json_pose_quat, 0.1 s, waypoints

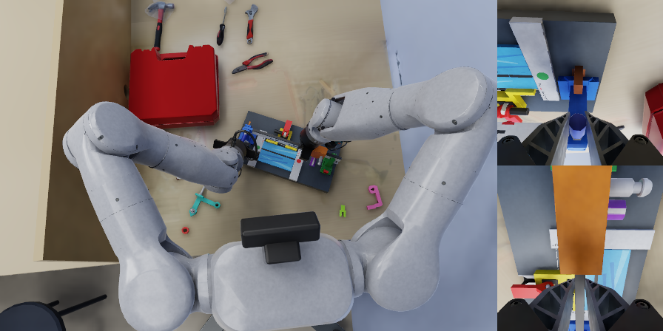R 370 -153 97, 10 20 -98, -90 43 0, 8. L 412 25 91, 60 -29 -75, 41 91 -3, 14. Camera 22 50 1057, 30 -3 -95, -10 -99 0
{"right": {"position": [0.370, -0.153, 0.097], "rotation": [0.094, -0.532, 0.840, 0.058], "gripper": 0.008}, "left": {"position": [0.412, 0.025, 0.091], "rotation": [0.343, 0.190, 0.916, -0.088], "gripper": 0.014}}

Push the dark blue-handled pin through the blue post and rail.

{"right": {"rotation": [0.089, -0.533, 0.840, 0.056], "gripper": 0.000}, "left": {"position": [0.417, 0.022, 0.091], "rotation": [0.344, 0.189, 0.916, -0.088], "gripper": 0.000}}
